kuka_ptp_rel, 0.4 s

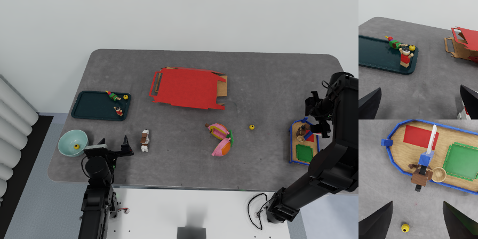R joints -25 92 87 -72 -1 66, 304 -436 168, 19 -8 -98, -98 -1 -19, 54. L joints 2 1 0 -11 3 -11, 239 304 109, 97 1 -24, 6 -98 18, 88. Camera -137 34 872, 53 2 -85, 3 -100 -1

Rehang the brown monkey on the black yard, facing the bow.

R: PTP_REL {A1 -1.31, A2 7.86, A3 10.75, A4 -8.70, A5 -0.16, A6 6.22}
R: GRIP(47.3)
